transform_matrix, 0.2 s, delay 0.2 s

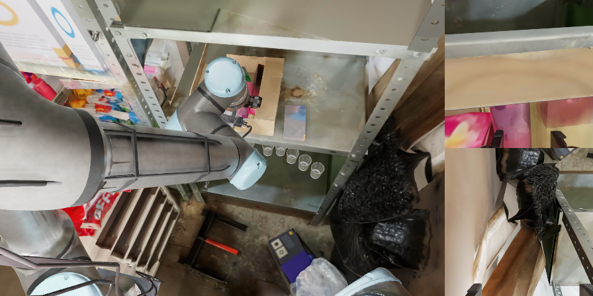R 375 -373 421, 47 0 -88, 1 100 0, 88. L 588 129 53, 48 5 -88, 6 99 9, 47. Camera 66 -5 744, 46 19 -87, 21 -97 -10
right matrix: -0.881 0.013 0.473 0.375 0.012 1.000 -0.005 -0.373 -0.473 0.001 -0.881 0.421; gripper: 0.088
left matrix: -0.876 0.060 0.479 0.588 0.096 0.994 0.052 0.129 -0.473 0.091 -0.877 0.053; gripper: 0.047

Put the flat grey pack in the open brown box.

left matrix: -0.815 0.033 0.579 0.572 0.064 0.997 0.034 0.105 -0.576 0.065 -0.815 0.114; gripper: 0.046
